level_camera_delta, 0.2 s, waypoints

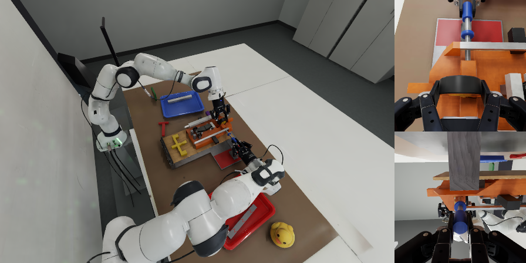R 229 815 556, -47 -1 88, -88 -1 -47, 21. L 166 799 700, 26 84 -47, -88 0 -48, 62. Camera 951, 0 79 61, 100 0 0

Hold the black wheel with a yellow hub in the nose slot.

R500500500500500500479 L488507497494500497460
